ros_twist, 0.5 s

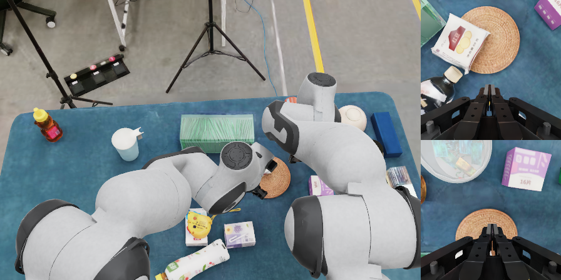R 580 -285 107, -16 7 -98, -98 -10 16, 1. L 485 -145 103, 15 -17 -97, -69 -72 2, 1. Camera 54 -42 1178, 49 1 -87, -2 -100 -2

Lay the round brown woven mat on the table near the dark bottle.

right_twist: {linear: {x: 0.000, y: 0.000, z: 0.000}, angular: {x: 0.00, y: 0.00, z: 0.00}}
right_gripper: {position: 0.000}
left_twist: {linear: {x: -0.001, y: 0.001, z: -0.001}, angular: {x: 0.00, y: 0.00, z: 0.00}}
left_gripper: {position: 0.000}
